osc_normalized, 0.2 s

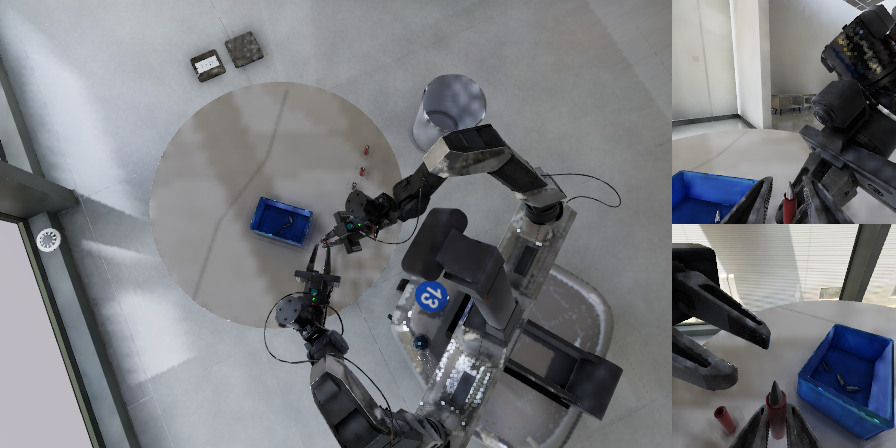R 405 54 516, 52 62 -59, 76 -65 0, 11. L 399 79 565, 37 -90 -21, -93 -38 0, 23. Camera 313 165 1508, 9 -16 -98, -86 -51 0

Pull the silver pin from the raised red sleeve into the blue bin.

[0.006, -0.001, 0.008, 0.000, 0.000, 0.000, 1.00, 0.000, 0.000, 0.000, 0.000, 0.000, 0.000, 0.55]
